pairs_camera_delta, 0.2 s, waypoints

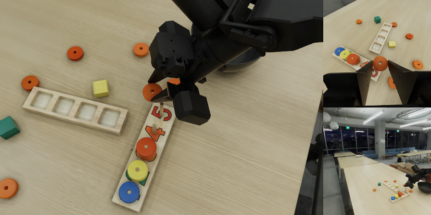R -11 -32 530, -68 42 61, -15 -88 44, 32. Camera 549, -1 -45 -89

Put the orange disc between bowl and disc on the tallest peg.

position x=+4 y=+4 z=-2 rotation rx=+0.0 ry=-0.1 rz=+0.0 grip=-6
